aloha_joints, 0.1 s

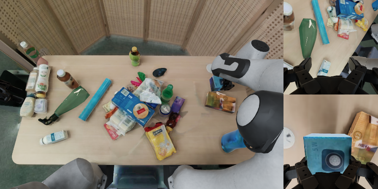R joints -22 20 0 -124 0 144 14, 521 -465 94, -1 0 -100, -99 -14 1, 70. L joints 40 -2 7 -119 -18 86 46, 334 490 311, -10 -57 -81, -62 -60 50, 79. Camera 125 -17 907, 36 1 -93, 2 -100 0
[0.695, -0.031, 0.124, -2.070, -0.322, 1.501, 0.807, 0.93, -0.386, 0.348, -0.008, -2.168, 0.007, 2.506, 0.250, 0.83]

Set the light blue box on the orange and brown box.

[0.695, -0.031, 0.124, -2.070, -0.322, 1.501, 0.807, 0.93, -0.466, 0.216, -0.018, -2.387, 0.005, 2.602, 0.449, 0.60]
